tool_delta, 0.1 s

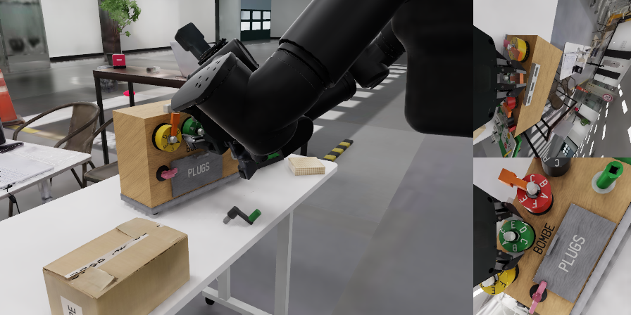R -114 283 1026, -76 1 65, -57 47 -67, 66. L -112 189 976, -50 50 71, 61 -38 70, 22. Camera 500, 0 33 94, 100 0 0

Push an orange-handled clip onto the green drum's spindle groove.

R500500500500500500489 L491496505499499498489
